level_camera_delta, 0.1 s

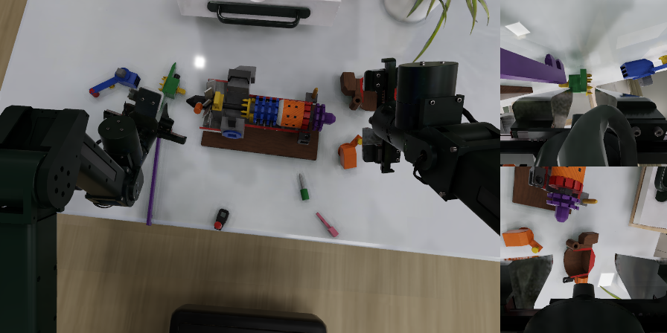R 198 562 240, -7 83 56, -8 -56 82, 70. L -205 737 323, 16 48 86, -93 -21 29, 31. Camera 773, 0 97 24, 100 0 0

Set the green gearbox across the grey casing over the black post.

R500500500500500500501 L500503499499499500501
